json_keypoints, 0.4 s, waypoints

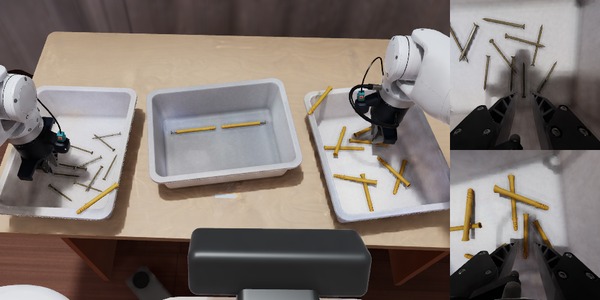R 509 -305 32, 0 0 -100, 100 -9 -1, 24. L 420 420 33, 0 0 -100, -99 10 0, 21. Camera -10 32 835, 51 1 -86, 1 -100 0
{"right": {"points": [510.0, -305.1, 152.1, 487.3, -302.7, 32.2, 531.6, -306.6, 32.0]}, "left": {"points": [419.9, 420.1, 152.8, 400.0, 422.2, 32.8, 440.6, 418.1, 32.9]}}

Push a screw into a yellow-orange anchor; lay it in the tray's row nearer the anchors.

{"right": {"points": [510.0, -305.1, 142.1, 487.6, -303.0, 22.2, 531.3, -306.4, 22.0]}, "left": {"points": [420.4, 419.0, 140.8, 400.0, 419.9, 20.8, 440.6, 416.4, 20.8]}}
